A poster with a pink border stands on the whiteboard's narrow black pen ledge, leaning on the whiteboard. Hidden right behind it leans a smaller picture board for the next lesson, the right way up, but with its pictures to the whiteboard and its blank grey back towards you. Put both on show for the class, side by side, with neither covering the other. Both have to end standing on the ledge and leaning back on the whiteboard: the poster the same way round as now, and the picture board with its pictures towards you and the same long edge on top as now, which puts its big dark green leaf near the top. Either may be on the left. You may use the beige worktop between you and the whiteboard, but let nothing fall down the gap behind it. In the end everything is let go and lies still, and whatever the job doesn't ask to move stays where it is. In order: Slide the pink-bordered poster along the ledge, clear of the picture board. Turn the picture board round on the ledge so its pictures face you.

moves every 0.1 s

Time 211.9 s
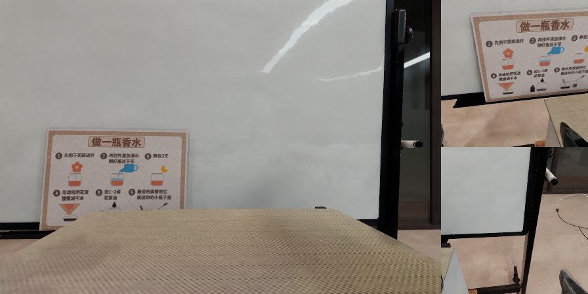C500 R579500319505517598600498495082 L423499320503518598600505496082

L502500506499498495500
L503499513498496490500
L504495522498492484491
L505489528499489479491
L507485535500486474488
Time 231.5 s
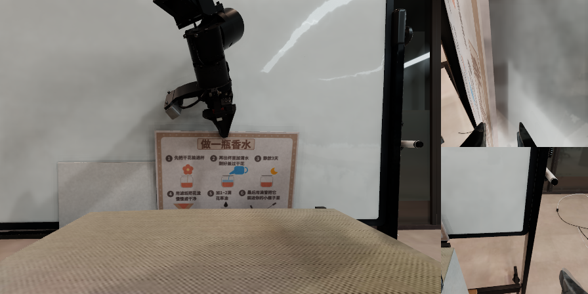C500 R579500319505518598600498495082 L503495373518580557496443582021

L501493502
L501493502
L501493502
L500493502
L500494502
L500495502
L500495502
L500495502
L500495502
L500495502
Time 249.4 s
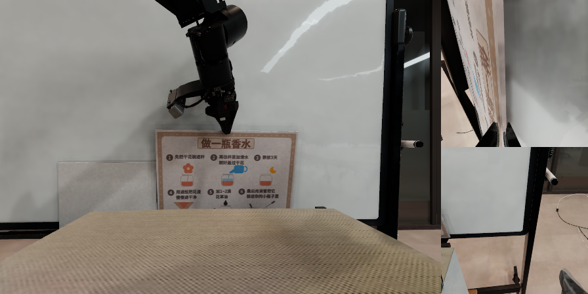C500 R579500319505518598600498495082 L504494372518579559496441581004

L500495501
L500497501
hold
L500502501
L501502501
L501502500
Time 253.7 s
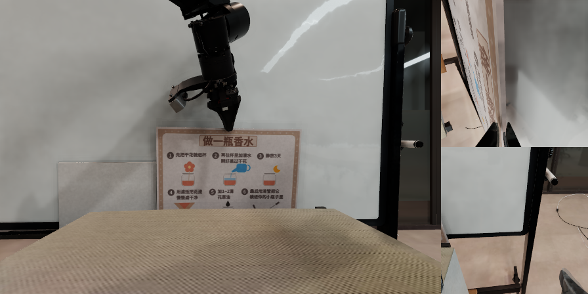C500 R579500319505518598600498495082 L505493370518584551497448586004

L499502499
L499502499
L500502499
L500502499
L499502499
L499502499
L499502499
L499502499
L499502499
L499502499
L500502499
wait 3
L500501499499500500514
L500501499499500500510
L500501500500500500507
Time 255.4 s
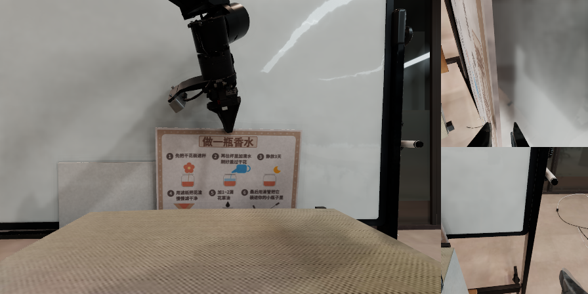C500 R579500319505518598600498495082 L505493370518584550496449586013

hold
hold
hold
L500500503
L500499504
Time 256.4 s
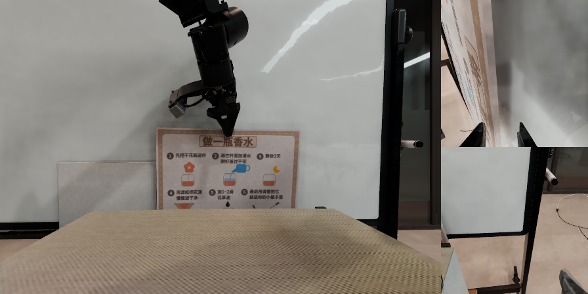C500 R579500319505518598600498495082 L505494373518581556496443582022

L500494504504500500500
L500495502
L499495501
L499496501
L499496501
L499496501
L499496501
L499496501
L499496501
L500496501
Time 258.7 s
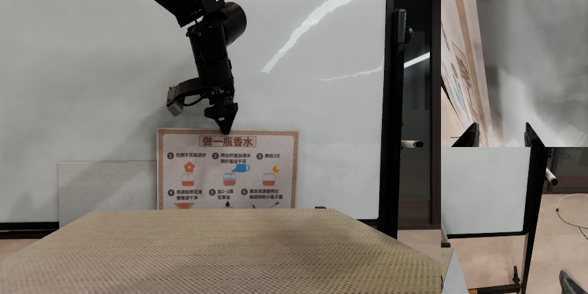C500 R579500319505518598600498495082 L504492374517574565497435576032

L502494505518500500506
L502495505518500500500
L502495506517500500500
L501497507512500500494
L501499507508500500494
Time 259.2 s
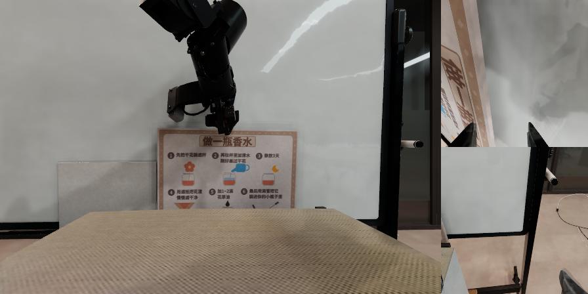C500 R579500319505518598600498495082 L504491376517558580498419559033

L501502506504500500487
L500505506502500500490
L500505506500500500494
L500507507
L500507506
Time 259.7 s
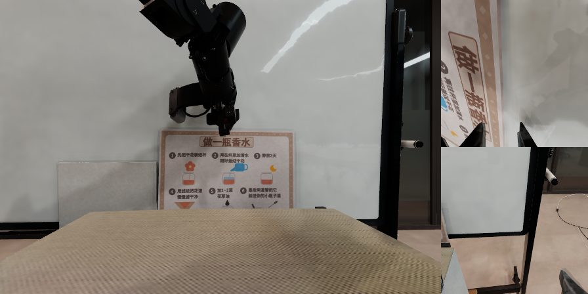C500 R579500319505518598600498495082 L504491378517555582497417556022

L501506504
L501504500
L501501499
L501497490499501500514
L502493481499501500514
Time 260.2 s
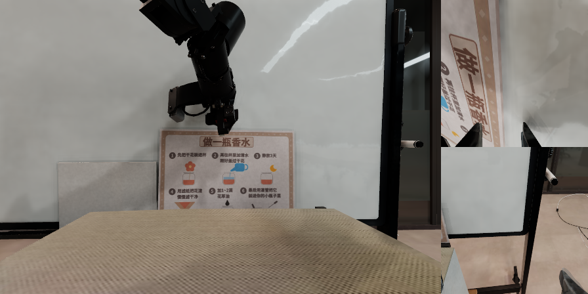C500 R579500319505518598600498495082 L504490377517556581498418557030

L500492479500501502508
L500495481500502504500
L495499484501506514500
L491499484503511522500
L486499483504515530500
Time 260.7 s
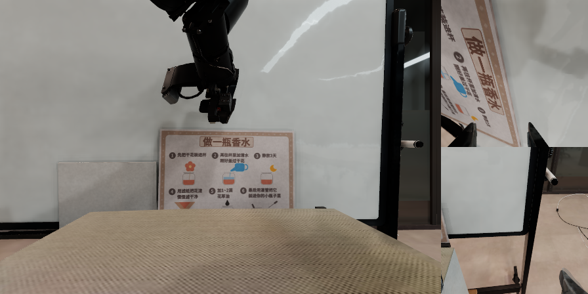C500 R579500319505518598600498495082 L503485369516556581518417553034

L483500483504517535500
L478502484504520540500
L475504484504522543500
L470506485504524547500
L466508487503525549500
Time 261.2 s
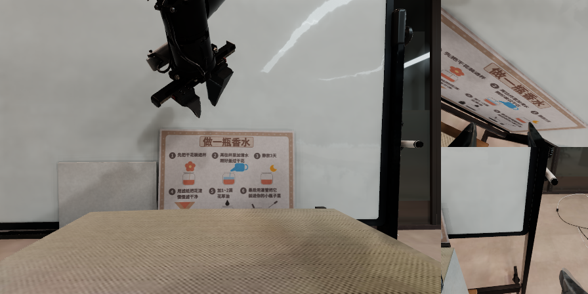C500 R579500319505518598600498495082 L492485361508557582577445531034

L460510490502526550500
L457511491501527551500
L456513494501528552500
L457514496500529551500
L456515500499530550500
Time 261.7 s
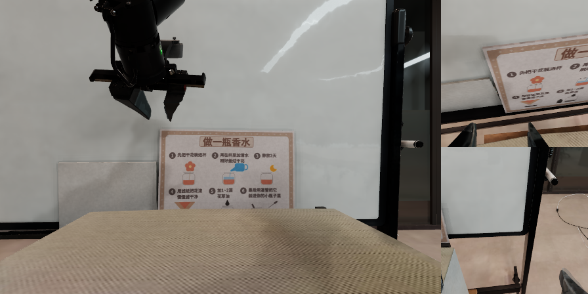C500 R579500319505518598600498495082 L470489357498559581598517491034

L458516502498530549500
L461517504498531546500
L463519506497531544500
L467518509497530541500
L470518510497529539500
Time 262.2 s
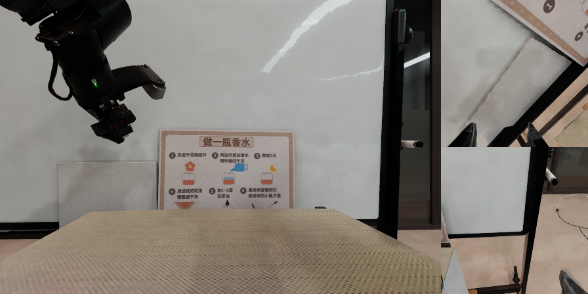C500 R579500319505518598600498495082 L451497359493559580552571453034

L475517512498527534500
L477517513498525531500
L483517515499520525495
L486518515498516520495
L491516514499510510500
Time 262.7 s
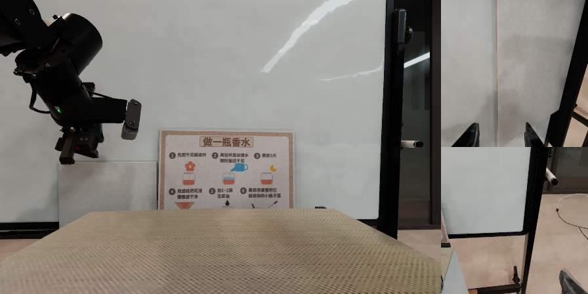C500 R579500319505518598600498495082 L440503365493559581505581442030

L493514514499505503500
L498510509
L501506504
L503502502
L503502502
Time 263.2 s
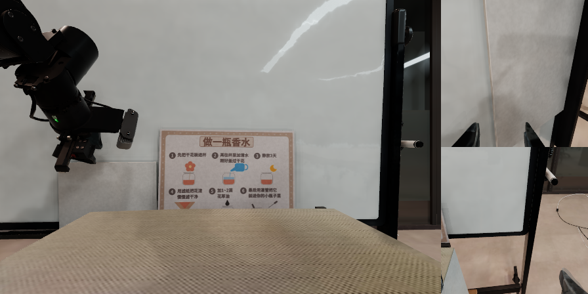C500 R579500319505518598600498495082 L438506367493559581501581441030

L503503502
L503503502
L503502502
L502502502
L502503501
L502503501
L503503501
L503503501
L503503501
L505507511
L507510520
L505510522
L502507519
L500506513
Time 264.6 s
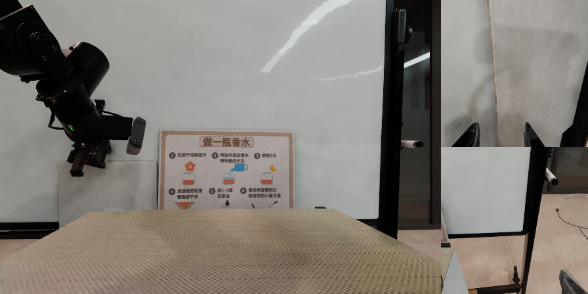C500 R579500319505518598600498495082 L439509375494559580502581441030

L501507509
L501509505
L501510503
L501510501
L501511501
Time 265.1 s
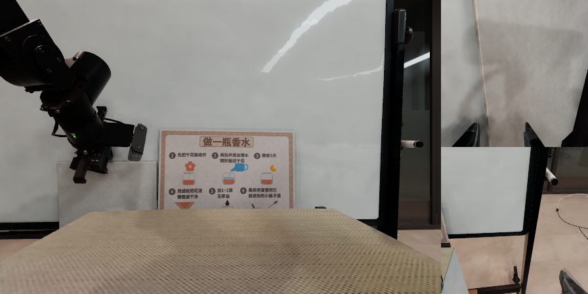C500 R579500319505518598600498495082 L439512376494559580501581441030

L501508501
L501505501
L501504501
L501504501
L501505501
L501505501
L501504501
L501504501
L501504501
L501505501
L501505501
L501504501
L501504501
L501505501
L501506502
L501508502
L501510502
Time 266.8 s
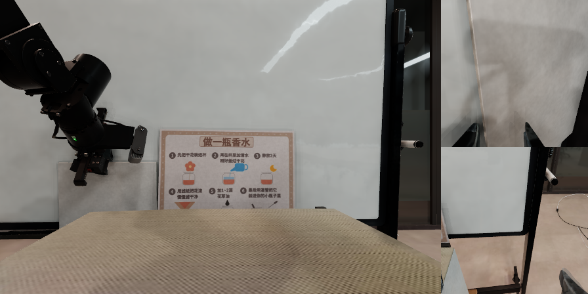C500 R579500319505518598600498495082 L439513376494558581501581441030

L501510502
L501510502
L501509502
L501509502
L501509502
L501509502
L501509502
L501509502
L501510502
L501510502
L501509502
L501509502
L501509502
L501506500
L501502499
L501503497
L501503495
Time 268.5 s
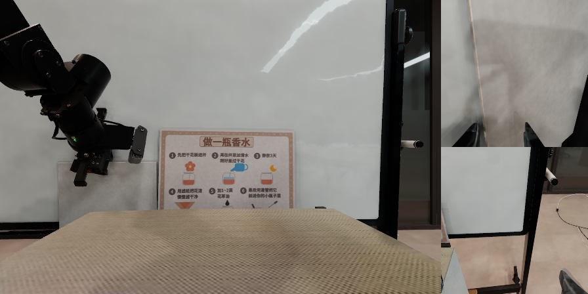C500 R579500319505518598600498495082 L439513376494558581502581442030

L500503493
L500503492
L500499491
L500494490
L501494493
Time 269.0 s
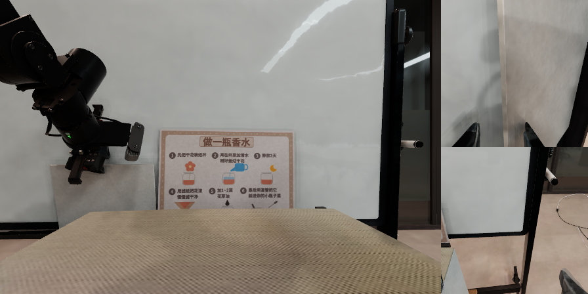C500 R579500319505518598600498495082 L439511373494558581502581442030

L501499496
L501503497
L500502498
L500502498
L501502498
L501502498
L501502498
L501502498
L501502498
L500502498
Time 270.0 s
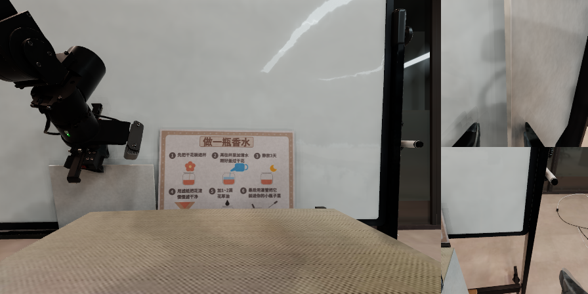C500 R579500319505518598600498495082 L438511373494559581502581441030

L500501498
hold
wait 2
L500504499496500500500
L500509498493500500500
L501511496486500499494
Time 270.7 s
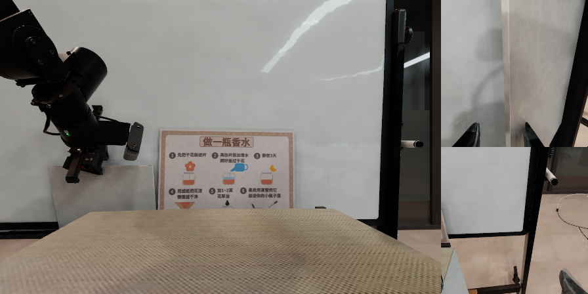C500 R579500319505518598600498495082 L439512372494564577502577436029

L501512493481500499494
L501512491478500498491
L500513489477500499494
L499513487479500499489
L499512486481500499492
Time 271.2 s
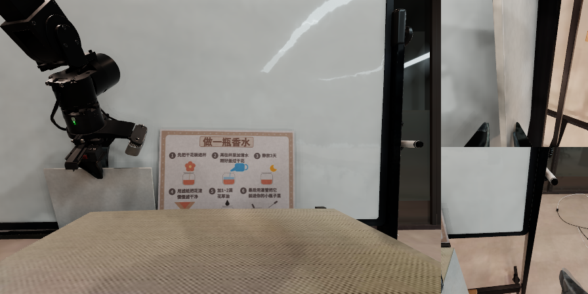C500 R579500319505518598600498495082 L439516369496584555503555416015

L499510487485500499489
L500509487488500499493
L500506491493500500491
L500503496497500500495
hold
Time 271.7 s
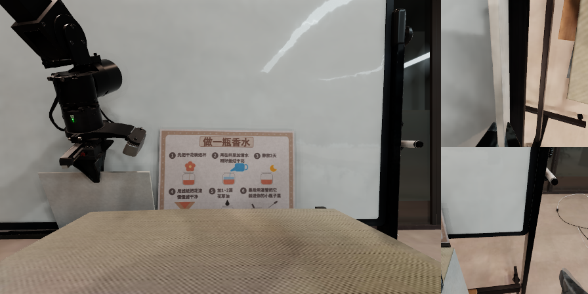C500 R579500319505518598600498495082 L439518365496590544504544411004

hold
hold
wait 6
L499498498
L498495496
L496491493
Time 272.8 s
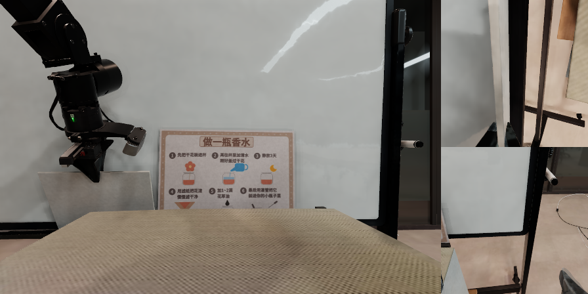C500 R579500319505518598600498495082 L439518364496590543504543410004

L495488491
L496489495
L499492500
L500495503
L500495503
L500495503
L500495503
L500495503
L500495503
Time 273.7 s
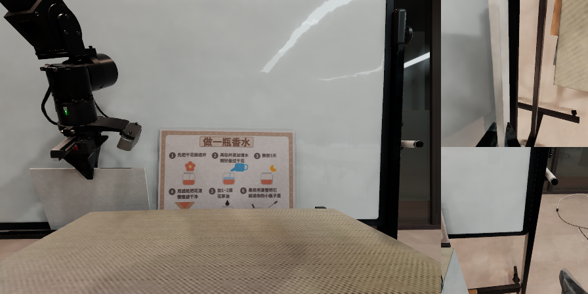C500 R579500319505518598600498495082 L438516362496591542504542409004

L500495503
L500496503
L500498502
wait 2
L500494499
L501490496499500500496
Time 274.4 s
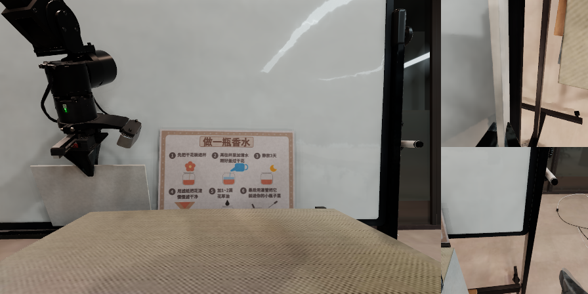C500 R579500319505518598600498495082 L438514362496590543504543410004

L501480490496500500496
L501473485494500500496
L501467479492499499496
L501466475490498499496
L500468471489489495496
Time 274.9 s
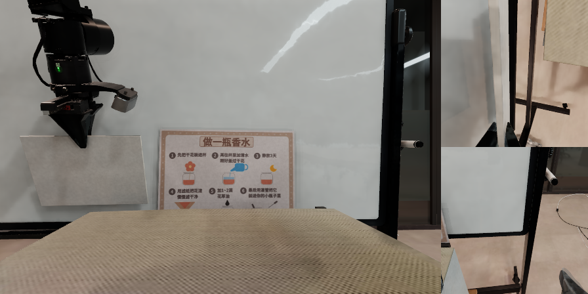C500 R579500319505518598600498495082 L438500356496593536507536407004

L500469470489480492496
L501475470489470490496
L501480470489464489496
L500491472490457488496
L501497475491452488496
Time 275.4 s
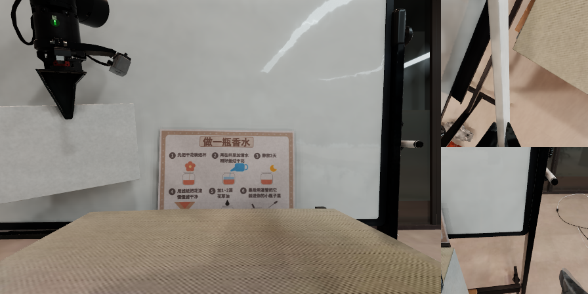C500 R579500319505518598600498495082 L438489345498598522556519420004

L501500482493447489496
L500500486495444489496
L500501492498441489496
L500501495499439489496
L500501496499438489496
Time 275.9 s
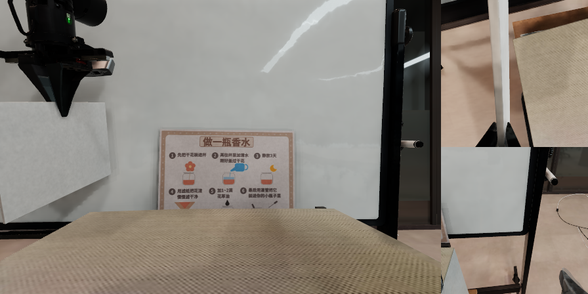C500 R579500319505518598600498495082 L439489341498599516600503492004

L500501497499438489496
L500501498500439489496
L499501499500439490496
L498501504502442490496
L498501509504444490496
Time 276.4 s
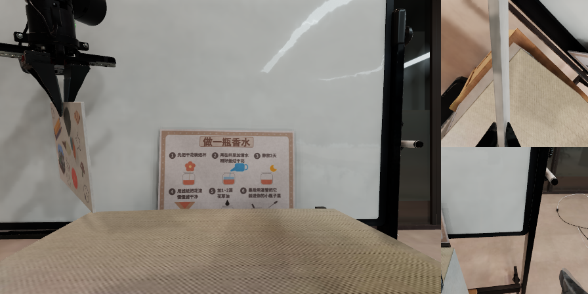C500 R579500319505518598600498495082 L440489342500598518567487573004

L496503515506449490496
L495504519507452491496
L494512521509458491496
L495519522510463492496
L495527522511474494496
